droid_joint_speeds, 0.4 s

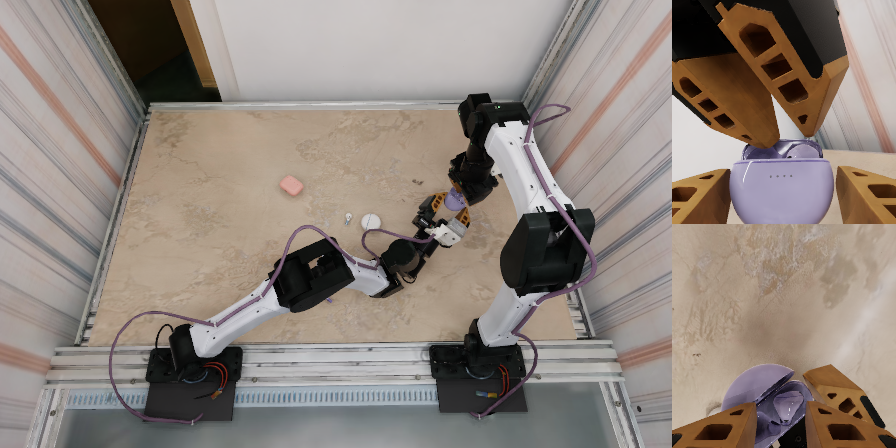R joints 5 101 95 -82 3 69, 327 -287 173, 4 -6 -100, -91 -42 -1, 22. L joints -67 154 97 78 -26 32, 320 -267 143, 73 -60 32, -48 -79 -38, 49. Camera -174 0 939, 49 0 -87, -1 -100 0

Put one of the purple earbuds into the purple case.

[-0.01, -0.14, 0.10, 0.01, -0.02, -0.12, 0.76, 0.15, -0.06, -0.01, -0.02, 0.25, -0.19, 0.93]
